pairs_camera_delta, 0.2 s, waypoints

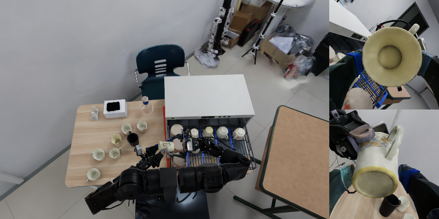R 17 192 977, -97 5 -22, -8 -99 10, 55. L -10 192 969, 74 -67 3, 25 24 -94, 62. Camera 1263, -2 -49 -87

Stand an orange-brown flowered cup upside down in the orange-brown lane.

R: rotation rx=-0.1 ry=+0.1 rz=+0.0 grip=-41 | L: grip=-34
